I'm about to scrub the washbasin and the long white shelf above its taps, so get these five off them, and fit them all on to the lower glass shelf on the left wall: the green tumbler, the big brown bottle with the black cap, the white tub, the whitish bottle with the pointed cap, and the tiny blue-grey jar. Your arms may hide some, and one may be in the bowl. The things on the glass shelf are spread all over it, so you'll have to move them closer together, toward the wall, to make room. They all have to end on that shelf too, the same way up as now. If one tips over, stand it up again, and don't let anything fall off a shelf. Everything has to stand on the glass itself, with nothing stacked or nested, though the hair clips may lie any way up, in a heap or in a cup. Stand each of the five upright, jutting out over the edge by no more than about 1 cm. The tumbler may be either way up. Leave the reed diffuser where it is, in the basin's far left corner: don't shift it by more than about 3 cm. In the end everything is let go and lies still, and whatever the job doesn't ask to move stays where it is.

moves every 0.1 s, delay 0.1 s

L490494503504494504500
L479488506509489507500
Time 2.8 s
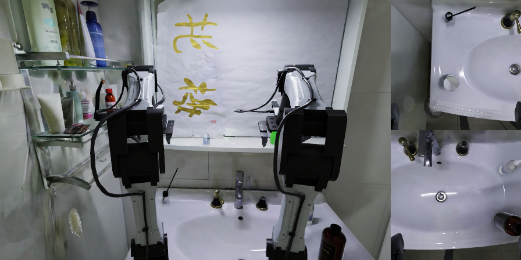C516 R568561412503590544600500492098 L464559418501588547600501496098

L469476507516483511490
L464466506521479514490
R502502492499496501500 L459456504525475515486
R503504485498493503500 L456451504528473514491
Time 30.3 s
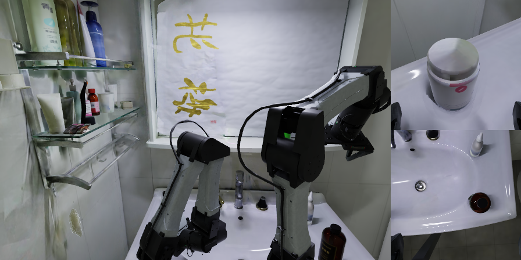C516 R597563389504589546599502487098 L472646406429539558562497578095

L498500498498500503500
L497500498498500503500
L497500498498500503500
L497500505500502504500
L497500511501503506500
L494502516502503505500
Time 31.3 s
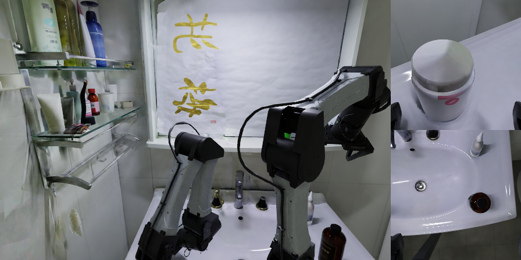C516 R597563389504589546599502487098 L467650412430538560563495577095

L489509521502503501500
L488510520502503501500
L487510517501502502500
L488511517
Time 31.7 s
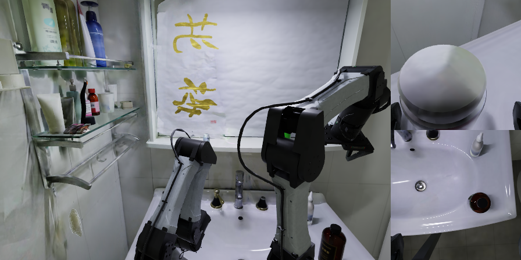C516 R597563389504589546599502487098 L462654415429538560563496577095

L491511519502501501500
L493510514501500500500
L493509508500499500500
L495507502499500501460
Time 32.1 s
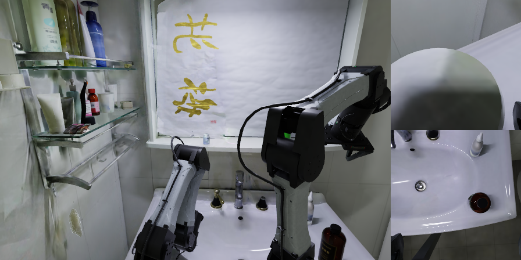C516 R597563389504589546599502487098 L458657419429537559563496578086

L497506500499500501460
L499505500499500501460
L500504501500500501460
L500504501500500500460
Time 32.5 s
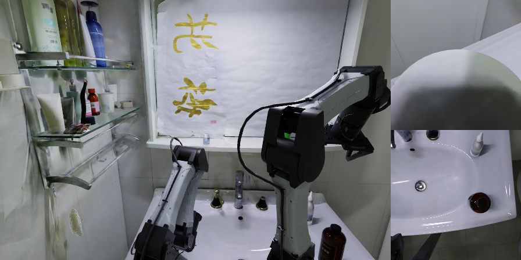C516 R597563389504589546599502487098 L458657418429537559563497578062

L500504501500500500460
L497500493495500502490
L494495486490500504490
L493484486488500505490
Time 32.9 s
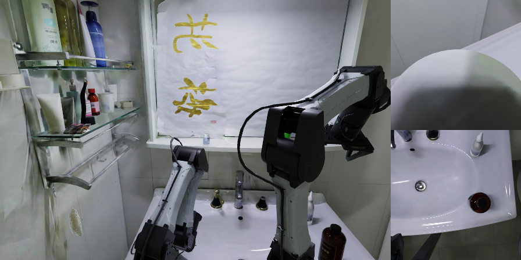C516 R597563389504589546599502487098 L458657417429539559563499577062

L493473490488500506490
L495463505491500506490
L495459515492500506490
L493455519491500506490
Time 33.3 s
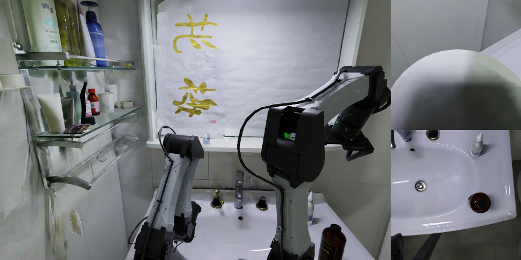C516 R597563389504589546599502487098 L457642420429540558564504577062

L491454518489501506490
L491446522488502505490
L490440525488503505490
L490432527489503504490
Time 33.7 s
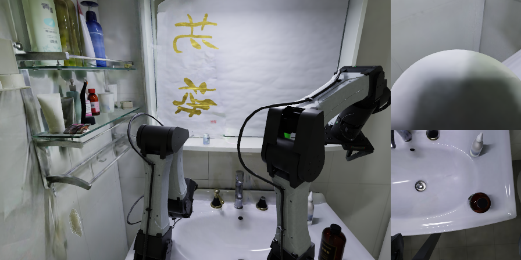C516 R597563389504589546599502487098 L455625428429540558565505576062

L490428528490504503490
L490425525491505502490
L490423524492506501490
L490421521492508500490
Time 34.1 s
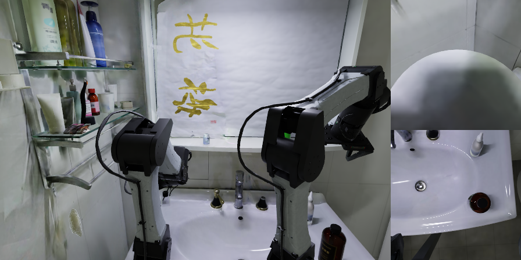C516 R597563389504589546599502487098 L451597439431541560567507574062

L491419520493508499490
L492420519493510499490
L492422518493510498490
L491421516495511498490
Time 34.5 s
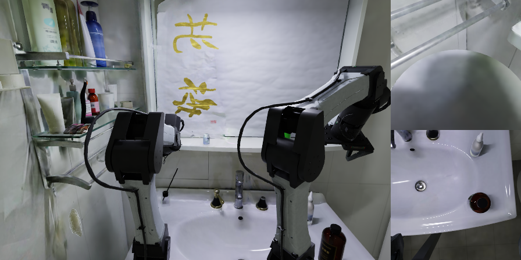C516 R597563389504589546599502487098 L448570446437544564573507568062

L490419515497511498490
L489423514498511498490
L488427514500511499490
L488439511501509499490
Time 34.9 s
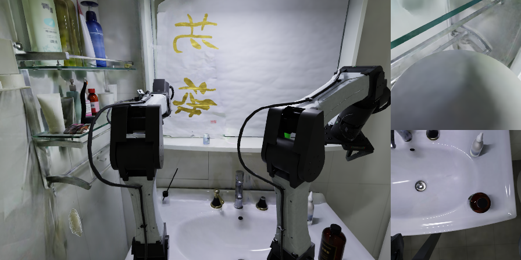C516 R597563389504589546599502487098 L443543451443543570578503562062

L489447510503507500490
L492461508504504500490
L493468507505502501490
L496481504504501501490
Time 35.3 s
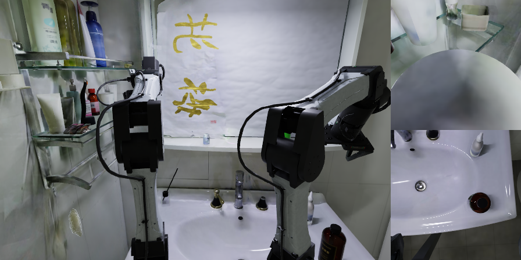C516 R597563389504589546599502487098 L440533452445542573580502560062

L497487502503499501490
L498489502503499501490
L498488502504499501490
L498486503505499501490
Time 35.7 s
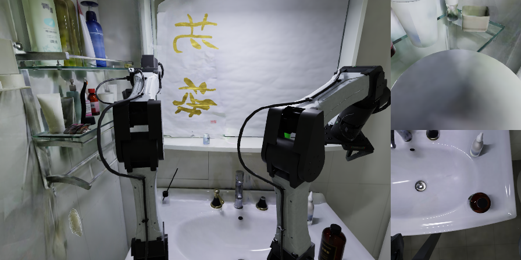C516 R597563389504589546599502487098 L440533452445543572580503559062

L498486503505499501490
L498486503505499501490
L498486503505499501490
L497486503505499501490
L498486504505499501490
L498486503505499501490
L498486503505499501490
L498486503505499501490
L498486503505499501490
L498486503505499501490
L498487503505499501490
L498491503504499501490
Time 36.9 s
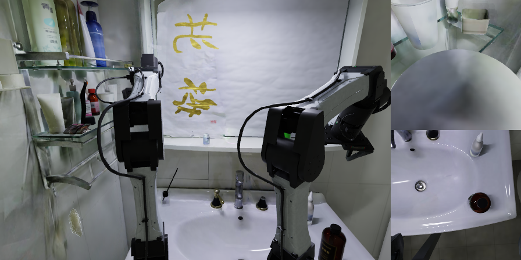C516 R597563389504589546599502487098 L440531452445541573580502559062

L498494502
L498496502
L498497502
L498497502
L498497502
L498497502
L498497502
L498497502
L499497502
L498497501
L498497501
L493489512505501501490
L488481523508502501490
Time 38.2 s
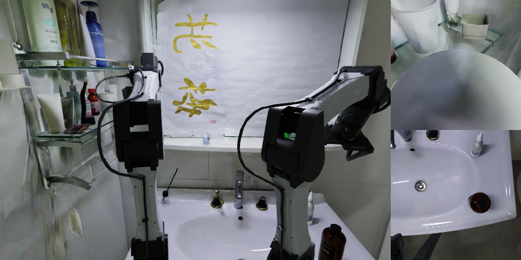C516 R597563389504589546599502487098 L438530453445539573580501560062

L483482532508502501490
L482487535507502501490
L483494535505502501490
L483497535504503501490
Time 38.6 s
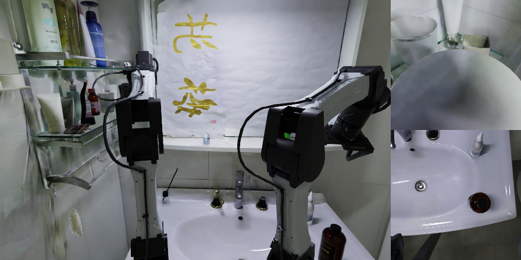C516 R597563389504589546599502487098 L433527462444536575580499561062

L484503533503503500490
L485509531503503500490
L486515528499502499490
L486517527496502499490
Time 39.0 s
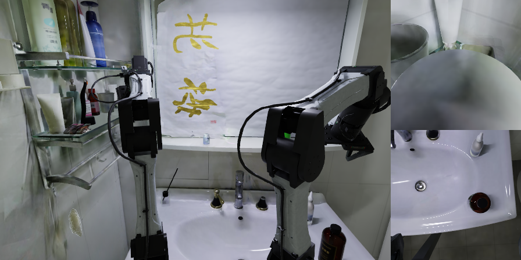C516 R597563389504589546599502487098 L427531472444536574580499561062

L486510528497502499490
L486508525497502499490
L487503519499501499490
L489501515500501499490
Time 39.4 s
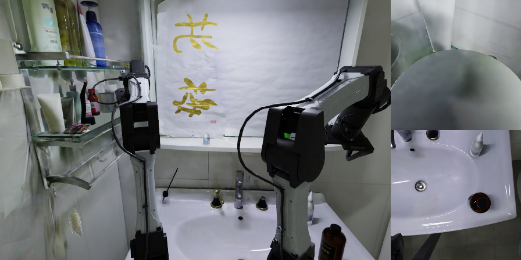C516 R597563389504589546599502487098 L421533482444537574579500561062

L495499508502502500490
L498497505503502501490
L500497502503502501490
L501495501503502500490
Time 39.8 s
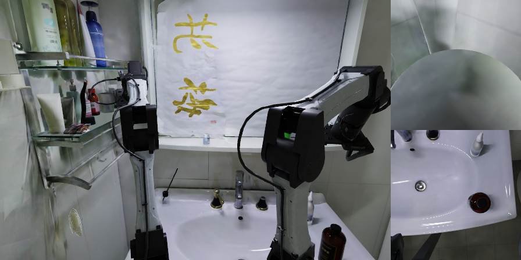C516 R597563389504589546599502487098 L420535484444537574580500561062

L501498498501501500490
L502503496498500499490
L501502496
L501502496
L501502496
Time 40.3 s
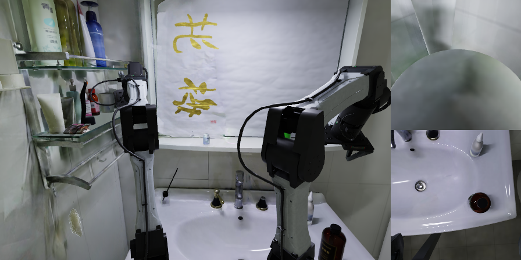C516 R597563389504589546599502487098 L420535484444537574580500560062

L501502496
L501502496
L501502497
L501502497
L501502497
L501502496
L501502496
L501502497
L501502497
L501502497
L501495497501500500514
L501489497503499501511
